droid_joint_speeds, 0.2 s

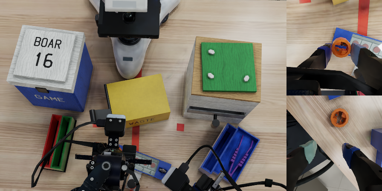R joints -3 56 -61 109 27 -7 -35, 108 -128 40, 16 22 -96, 81 -59 0, 40. L joints 5 -4 34 95 0 34 63, 209 45 47, 34 0 -94, -4 -100 -1, 28. Camera 58 -25 903, 33 1 -94, 4 -100 0

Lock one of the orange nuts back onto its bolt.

[0.00, 0.00, 0.00, 0.00, 0.00, 0.00, 0.00, 0.60, 0.00, 0.01, -0.01, -0.06, -0.02, -0.01, -0.06, 1.00]
